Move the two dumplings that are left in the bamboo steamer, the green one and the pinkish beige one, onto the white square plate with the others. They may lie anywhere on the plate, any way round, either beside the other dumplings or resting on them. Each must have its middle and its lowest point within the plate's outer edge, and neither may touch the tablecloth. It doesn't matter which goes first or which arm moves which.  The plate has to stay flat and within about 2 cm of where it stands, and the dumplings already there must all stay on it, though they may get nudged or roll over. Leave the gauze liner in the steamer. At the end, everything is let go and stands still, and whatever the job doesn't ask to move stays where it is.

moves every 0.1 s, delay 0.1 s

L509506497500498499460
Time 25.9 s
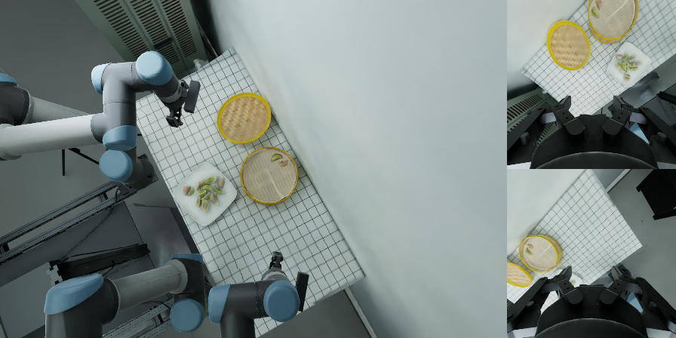C580 R516734209497600500479500402085 L441735342500600501481501402085

L517512493500496499460
L535524486500491497461
L547533482500489496476
L557541478500486496490
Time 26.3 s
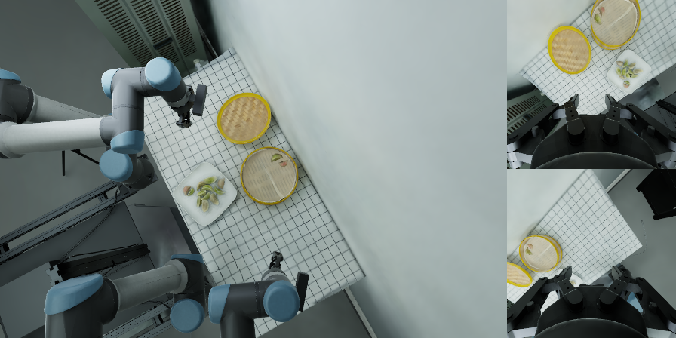C580 R516734209497600500479500402085 L452742338504600501490501400044

L558542477501486496500
L558543476501485496500
L558543477501486496500
L558544477500486496500
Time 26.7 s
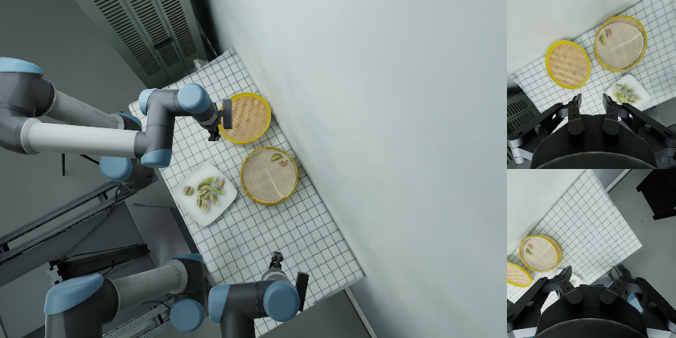C580 R516734209497600500479500402085 L474756330510599503509502400044

L558544477500486496500
L557545477500486496500
L556545478501486496500
L556546478501486496500
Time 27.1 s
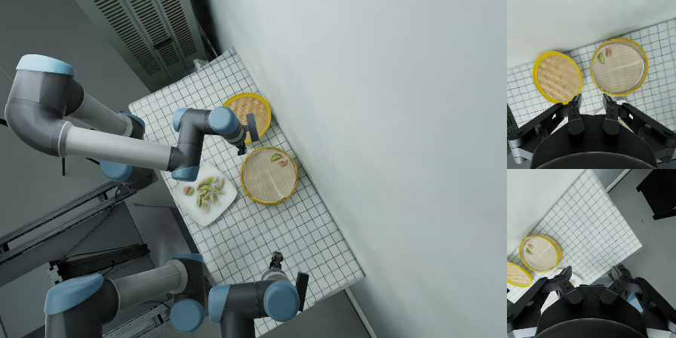C580 R516734209497600500479500402085 L494770323515599505524501403044

L556546478501485495500
L555548478500490497500
L553549479500495499500
L547549481
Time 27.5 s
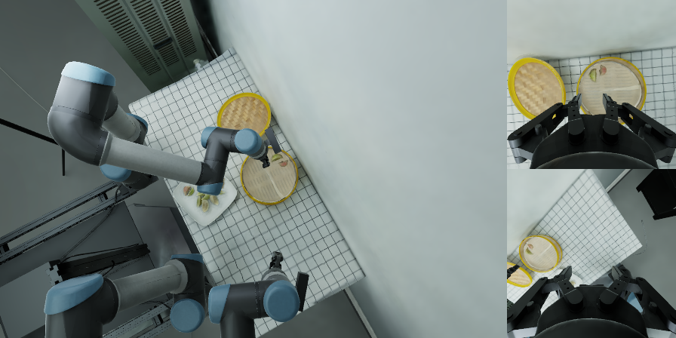C580 R516734209497600500479500402085 L517788315519598508539500408044

L541549483
L527536488
L517525493
L506511497
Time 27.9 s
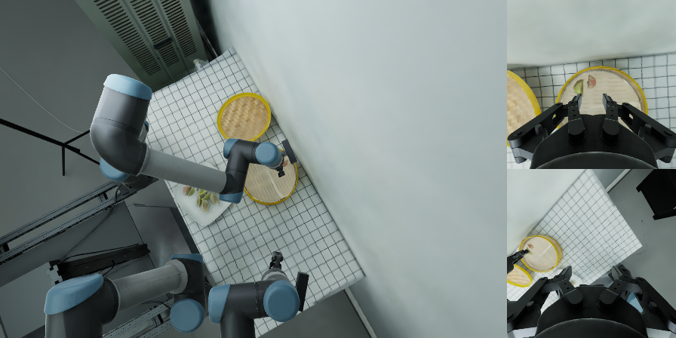C580 R516734209497600500479500402085 L529801310519598508539500408044

L502506498
L499502499
L499502499
L499502500
L499502500
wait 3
L505507503500500500490
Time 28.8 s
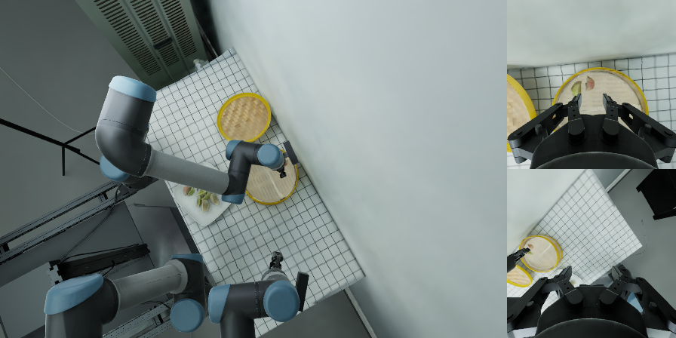C580 R516734209497600500479500402085 L530803310519598508539500408044

L511513507500499500490
L517524510500499500491
L519531511
L514529508
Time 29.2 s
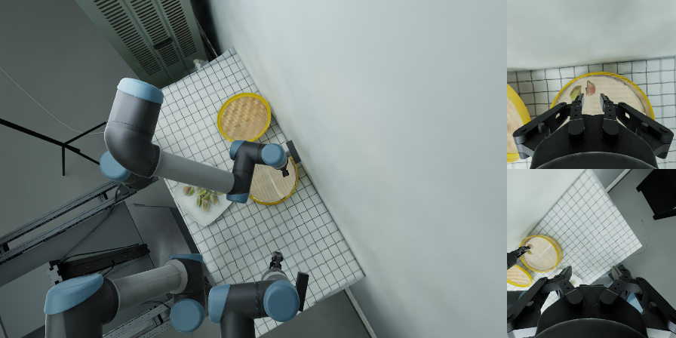C580 R516734209497600500479500402085 L534810312518598509540501408034

L508522505
L504515502
L504515502
L502508502500500500466
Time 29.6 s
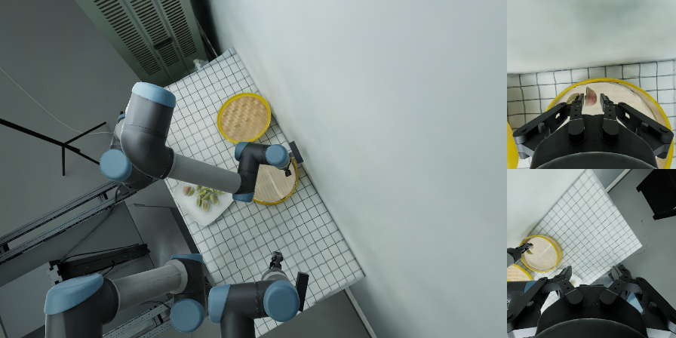C580 R516734209497600500479500402085 L537818313518598509540501408034

L501502502500500500466
L500497501500500500468
L500496501500500500476
L499489501500500499475
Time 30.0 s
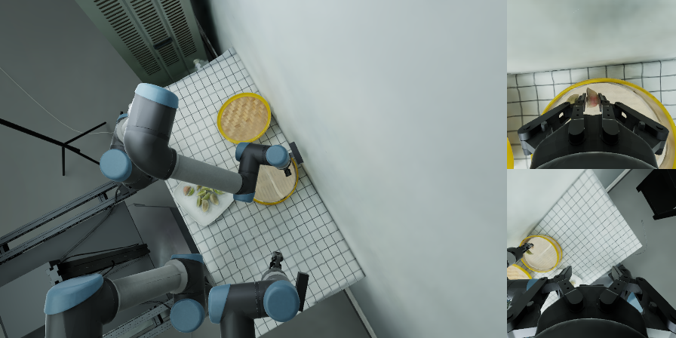C580 R516734209497600500479500402085 L536819313518598509540501408024

L498481500500500499475
L495466498
L493456497
L494457497
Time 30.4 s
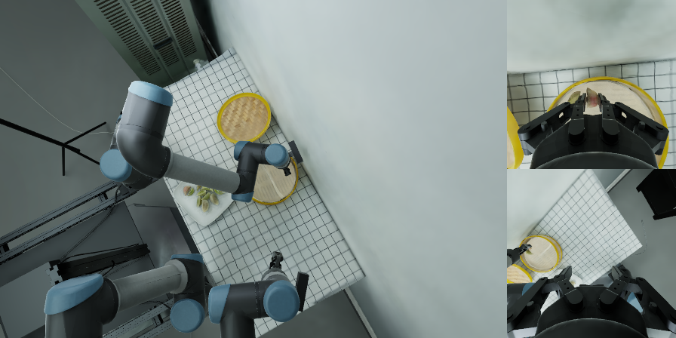C580 R516734209497600500479500402085 L535812313518598509540501408024

L495466498
L498481498
L500489499
L501496499
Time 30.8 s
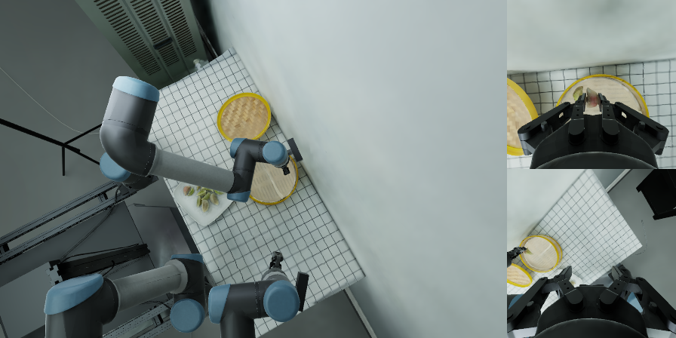C580 R516734209497600500479500402085 L533802312518598509540501408024

L501496500
L501497500
L501498500
hold
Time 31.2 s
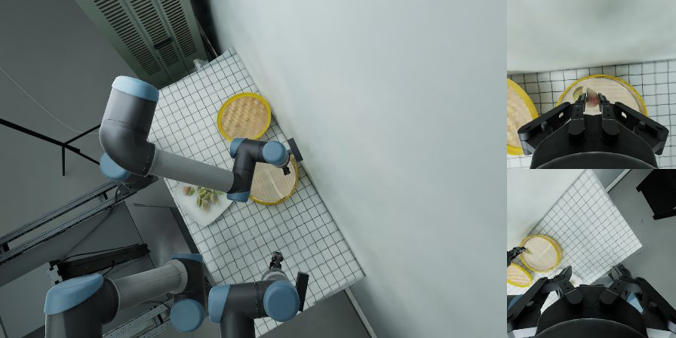C580 R516734209497600500479500402085 L533801312519598509540501408024

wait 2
L491500495500501500490
L483500491500503500490
L464500480500506500490
L451500473500509500490
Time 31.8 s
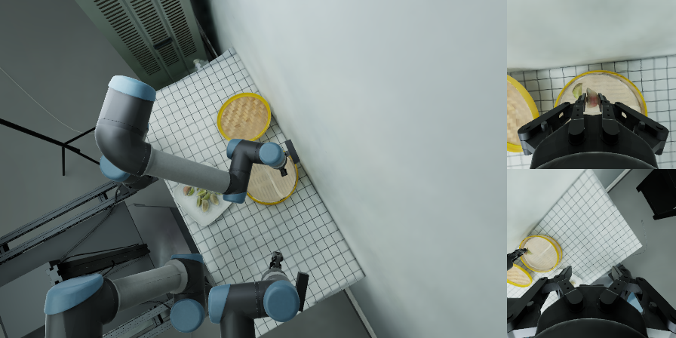C580 R516734209497600500479500402085 L529801310519598508538501407024

L440500466500511500490
L438500465499511500490
L437501464499511500490
L437501464500511500490
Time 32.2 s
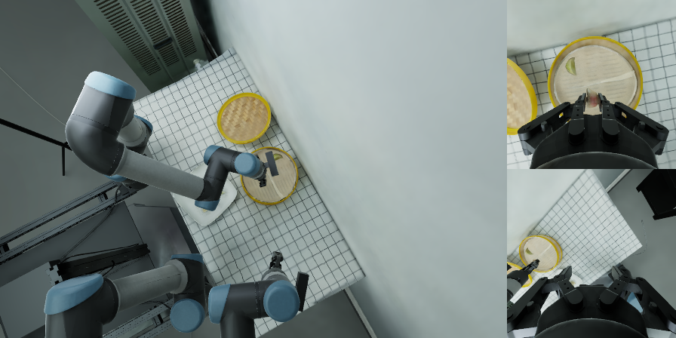C580 R516734209497600500479500402085 L506801297520598505524500403024

L437503464500512500490
L437505465500512500490
L442519468500510500490
L446531470500507500490
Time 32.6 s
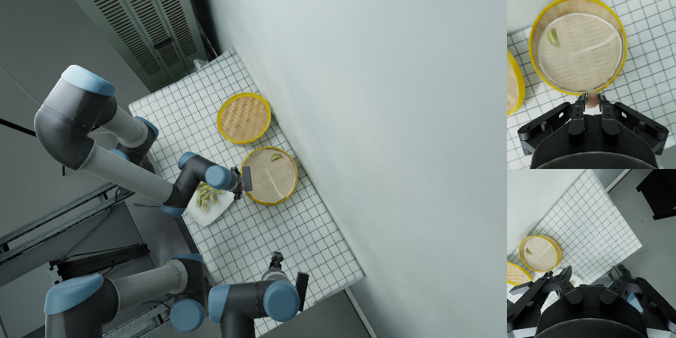C580 R516734209497600500479500402085 L483803284521598502510500400024

L464540480500504500490
L479540489
L493533498
L496525500
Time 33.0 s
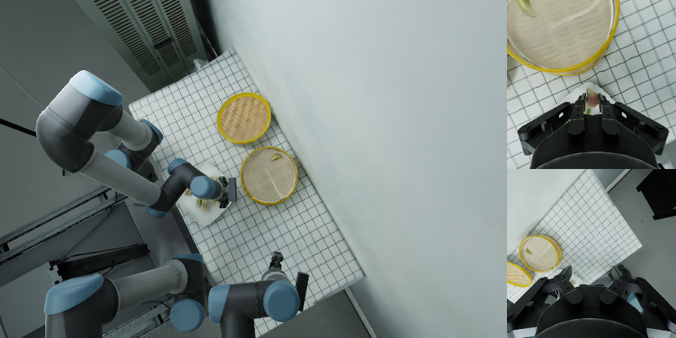C580 R516734209497600500479500402085 L474816278521598501506500400024

L498513501500500501514
L498508501501500501508
L498504501501500501508
L498504501
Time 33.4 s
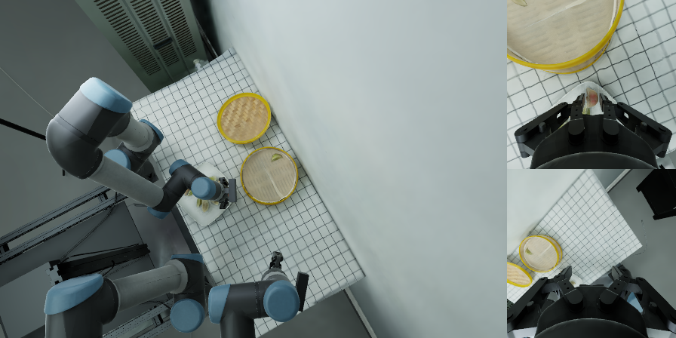C580 R516734209497600500479500402085 L474819278521598501506500400032

L498503501
L498503501
L499502501
hold
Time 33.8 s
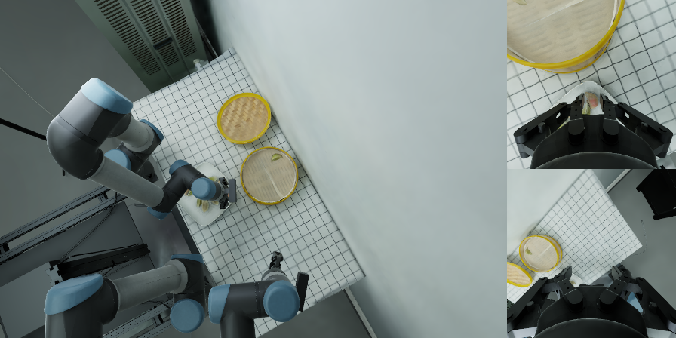C580 R516734209497600500479500402085 L474819278521598502506501400033

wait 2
L499489500
L498478500
L506459506
L514448511
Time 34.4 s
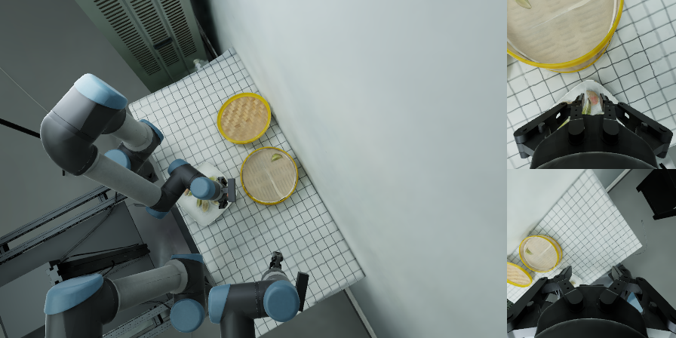C580 R516734209497600500479500402085 L473815279520598502506501400033

L535454526499490500520
L549470536498480501520
L561489545498473502519
L561497545499474502507
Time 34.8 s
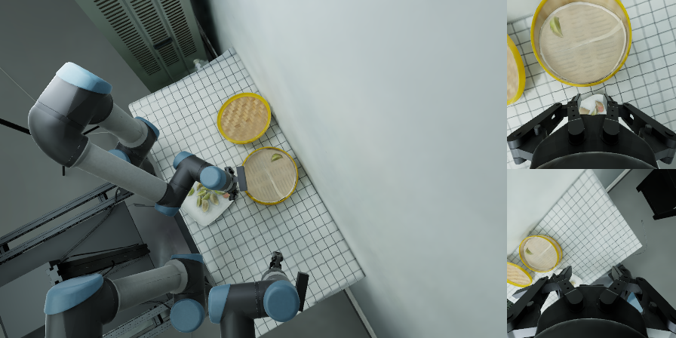C580 R516734209497600500479500402085 L486801289518598504521500402049

L561503545499474502500
L561503545499474502500
L557503543499476502500
L553502540499478502500
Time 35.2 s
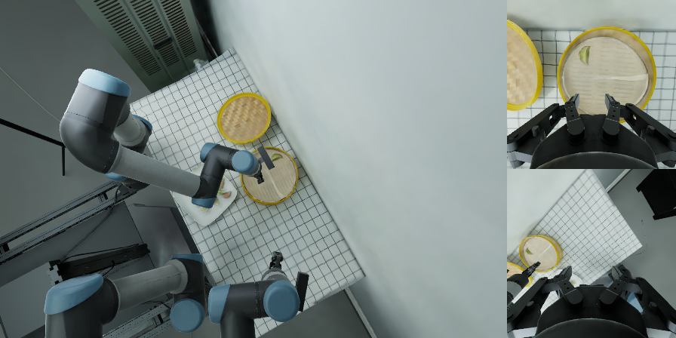C580 R516734209497600500479500402085 L510802307513599508555500417053

L537501528499484502500
L525500518500489501500
L510500507500496500500
L505500504
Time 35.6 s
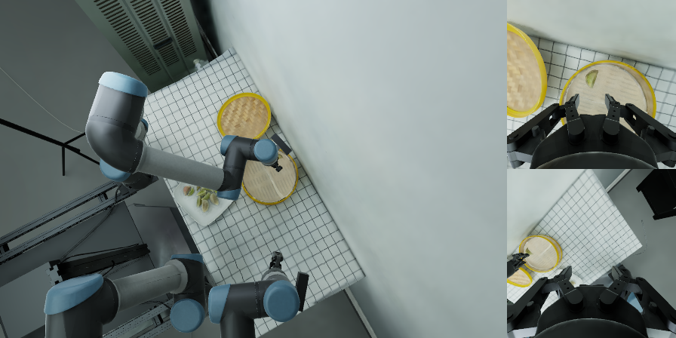C580 R516734209497600500479500402085 L521803315510599510567501426053

hold
hold
hold
hold
L506505505500499500489
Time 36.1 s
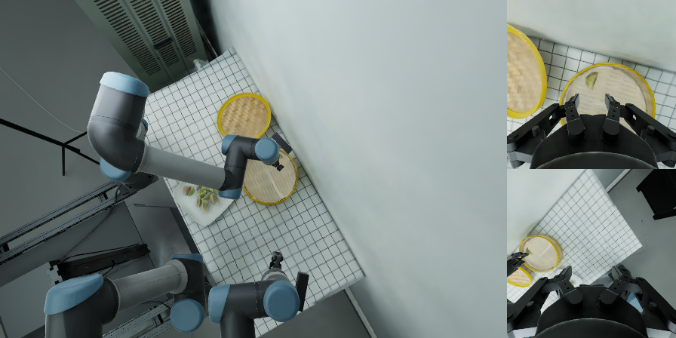C580 R516734209497600500479500402085 L521803315510599509567500426053

L511511510500499500489
L515523513500499500491
L515531513
L510530509
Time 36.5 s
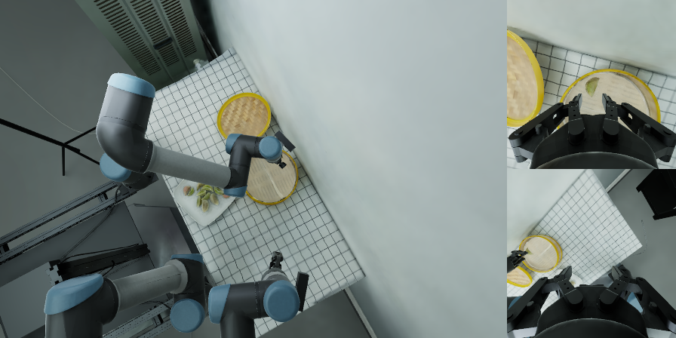C580 R516734209497600500479500402085 L525808319510599510568500427042

L506522505
L502515502
L502515501
L501509501500499500460
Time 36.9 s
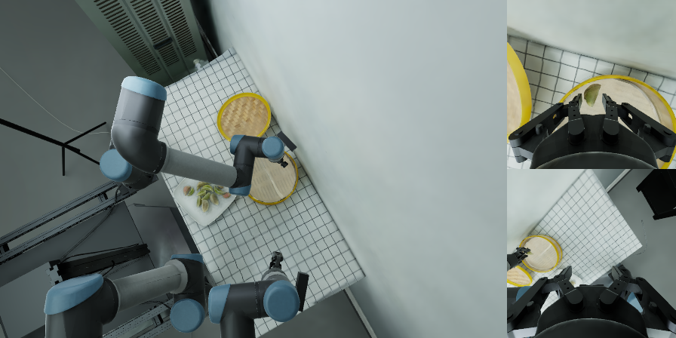C580 R516734209497600500479500402085 L527817321510599510568500427042

L500504500500499500460
L499499500500500500460
L499498499500501500474
L499490499500500500475
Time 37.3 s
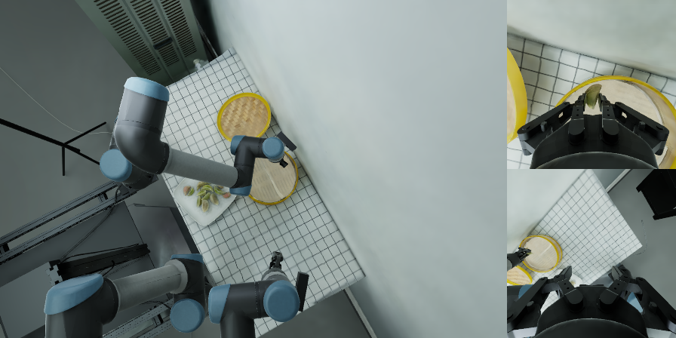C580 R516734209497600500479500402085 L527818321510599510569500427025

L498483498500500500475
L497467496
L496457495
L497457495
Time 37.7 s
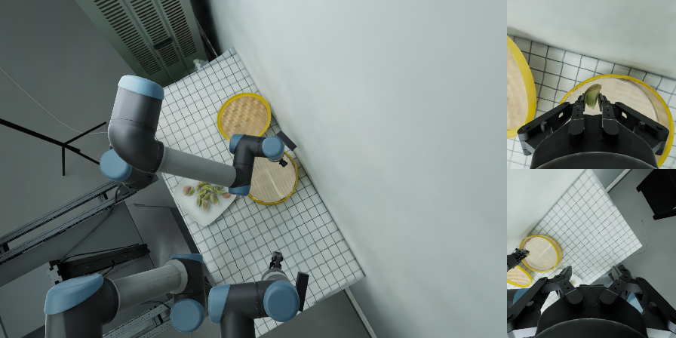C580 R516734209497600500479500402085 L526809320509599510569501427025

L498467496
L500482497
L500490497
L501496498
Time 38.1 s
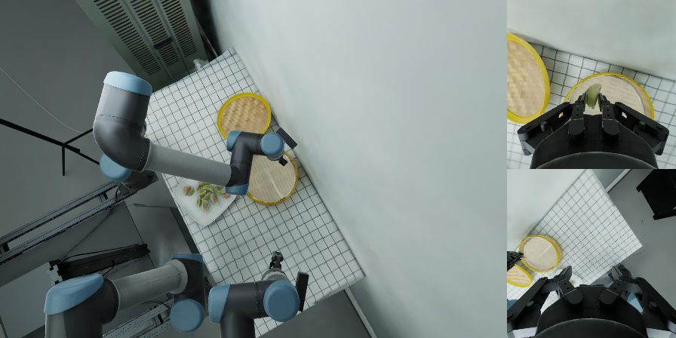C580 R516734209497600500479500402085 L525802320509599510569501427025

L501496498
L501497499
L500497499
L500498499
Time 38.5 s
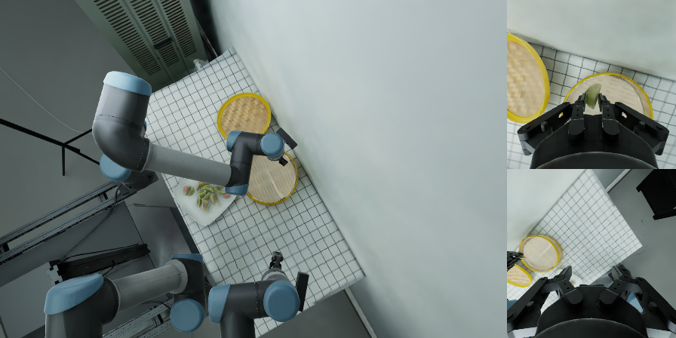C580 R516734209497600500479500402085 L525801319509599510569501427025

hold
hold
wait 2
L491500498500497500490
L481500496500495500490
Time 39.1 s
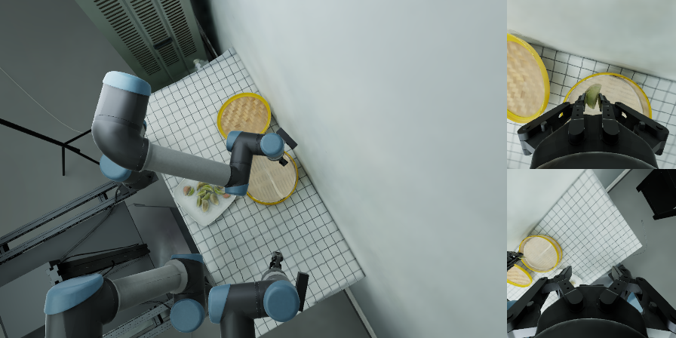C580 R516734209497600500479500402085 L524801319510599510569500428025

L460500492500489500490
L447500490500485500490
L435500488500482500490
L433499487500481500490
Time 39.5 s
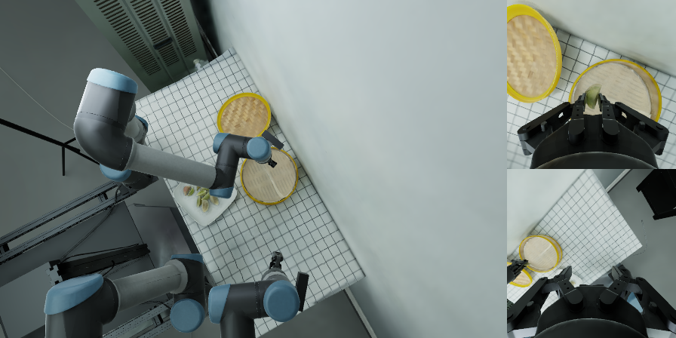C580 R516734209497600500479500402085 L510801316508599511579501438025

L431499487500481500490
L431500487500481499490
L431501487500481500490
L431502487500481500490
